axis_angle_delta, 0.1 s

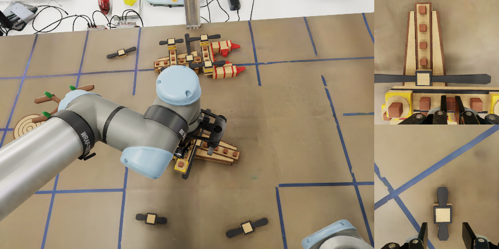R 238 -544 75, 0 1 -100, -53 -85 0, 46. L 414 17 135, 0 0 -100, -94 35 0, 13. Camera 181 -18 786, 41 5 -91, -2 -100 -7

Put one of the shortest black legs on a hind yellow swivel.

right position: 0.0 0.0 0.0; gripper: 4.6
left position: 1.6 -7.6 -3.3; rotation: 0.88 0.30 0.37 0.1; gripper: 0.0
